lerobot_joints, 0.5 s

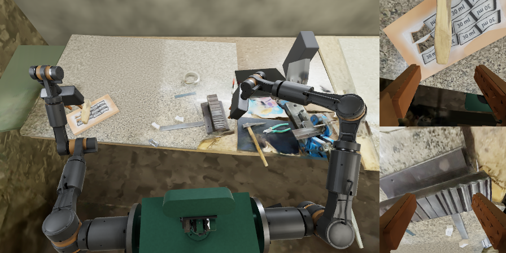R joints 26 78 136 74 136 -54 -37, 516 -208 122, 7 23 -97, -97 25 -2, 45. L joints -155 -78 96 -76 -16 133 -7, 567 554 152, 12 0 -99, 5 -100 1, 44. Camera -31 24 996, 48 -2 -88, -5 -100 0
{"right_j1.pos": 26.1, "right_j2.pos": 77.6, "right_j3.pos": 136.2, "right_j4.pos": 74.4, "right_j5.pos": 136.5, "right_j6.pos": -53.5, "right_j7.pos": -36.9, "right_grip.pos": 63, "left_j1.pos": -155.4, "left_j2.pos": -78.0, "left_j3.pos": 96.3, "left_j4.pos": -75.6, "left_j5.pos": -15.8, "left_j6.pos": 132.6, "left_j7.pos": -6.8, "left_grip.pos": 61}

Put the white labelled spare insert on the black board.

{"right_j1.pos": 18.7, "right_j2.pos": 95.5, "right_j3.pos": 140.5, "right_j4.pos": 56.3, "right_j5.pos": 138.9, "right_j6.pos": -53.5, "right_j7.pos": -25.1, "right_grip.pos": 61, "left_j1.pos": -155.3, "left_j2.pos": -78.0, "left_j3.pos": 96.3, "left_j4.pos": -75.7, "left_j5.pos": -16.0, "left_j6.pos": 132.6, "left_j7.pos": -6.8, "left_grip.pos": 61}
